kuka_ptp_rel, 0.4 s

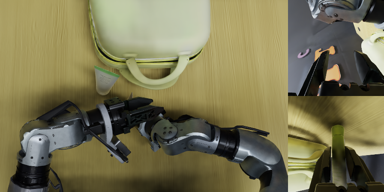R joints -78 -19 67 6 -86 -37 49, 304 85 59, 51 39 -76, -62 78 -2, 22. L joints -38 56 3 -2 53 -69 -1, 276 65 229, 32 -94 -11, 47 26 -85, 45. Camera 148 200 841, 23 -18 -96, -1 -98 19

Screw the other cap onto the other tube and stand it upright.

R: PTP_REL {A1 0.76, A2 0.47, A3 0.88, A4 1.24, A5 -1.57, A6 0.91, A7 -1.42}
R: GRIP(0.0)
L: GRIP(46.4)
